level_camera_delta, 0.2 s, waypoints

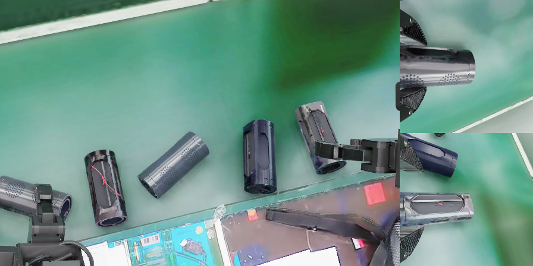R 262 891 383, -43 78 46, 90 39 20, 81. L -313 937 277, -36 64 67, 21 -65 73, 61. Camera 976, 0 91 42, 100 0 0

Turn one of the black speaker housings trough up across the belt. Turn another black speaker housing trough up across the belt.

R477489483502502494499 L501502499499500500481
